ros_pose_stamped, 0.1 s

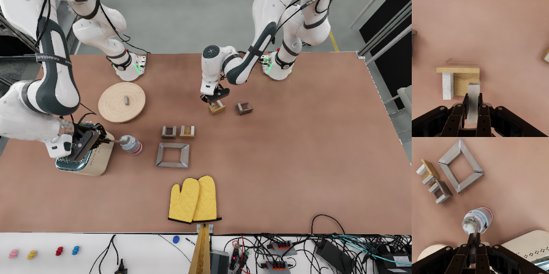R 586 -430 243, -15 22 -96, 79 -56 -25, 8. L 286 51 89, 4 2 -100, 47 -88 0, 17. Camera 828 28 931, -35 -1 -94, 0 100 -1
right_pose: {position: {x: 0.5861, y: -0.4302, z: 0.2429}, orientation: {x: -0.882, y: -0.452, z: 0.018, w: 0.133}}
right_gripper: {position: 0.0079}
left_pose: {position: {x: 0.2857, y: 0.0513, z: 0.0886}, orientation: {x: -0.970, y: -0.243, z: -0.023, w: 0.004}}
left_gripper: {position: 0.0173}

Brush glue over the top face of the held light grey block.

right_pose: {position: {x: 0.5779, y: -0.4215, z: 0.2050}, orientation: {x: -0.877, y: -0.459, z: 0.000, w: 0.142}}
right_gripper: {position: 0.0000}
left_pose: {position: {x: 0.2857, y: 0.0512, z: 0.0883}, orientation: {x: -0.970, y: -0.243, z: -0.023, w: 0.005}}
left_gripper: {position: 0.0001}
